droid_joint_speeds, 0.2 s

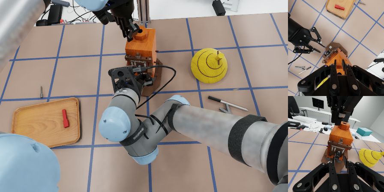R joints 130 -62 111 -185 -131 17, 541 28 195, 82 -14 -56, -2 -98 21, 35. L joints -106 -120 -61 -89 91 -141, 646 54 288, 0 -1 -100, 82 57 -1, 24. Camera 166 -19 798, 42 4 -91, -3 -100 -5

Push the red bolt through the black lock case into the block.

[-0.03, -0.07, -0.01, 0.13, 0.08, -0.26, 0.61, 0.04, 0.09, -0.19, 0.08, 0.02, 0.30, 0.69]
